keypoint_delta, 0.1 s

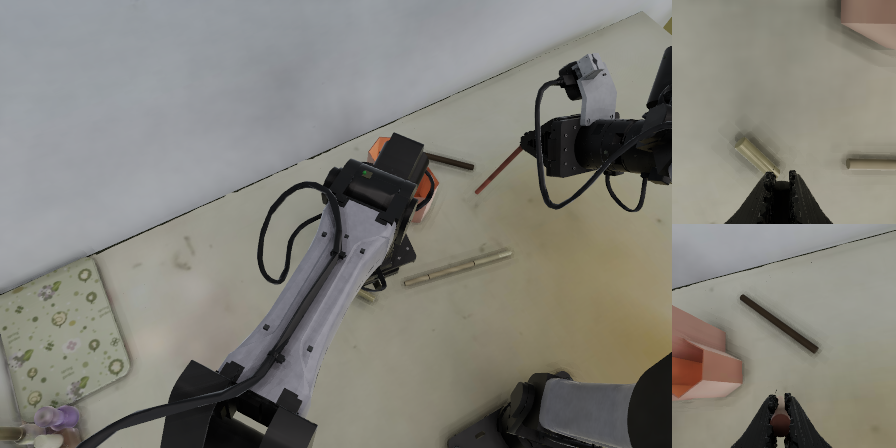R 260 532 362, -45 72 53, 89 29 35, 6. L 48 642 220, 6 100 6, 93 -8 35, 9. Camera 700, 0 91 41, 100 0 0

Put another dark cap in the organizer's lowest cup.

R500500500506501502494498498 L498488496489500506506498514
